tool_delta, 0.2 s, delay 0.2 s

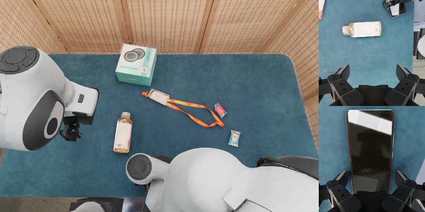R -55 895 44, -1 100 0, 24 0 -97, 85. L -240 606 186, -2 100 -2, -11 -2 -99, 85. Camera 908, 0 93 37, 100 0 0

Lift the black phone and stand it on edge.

R500500499500500499460
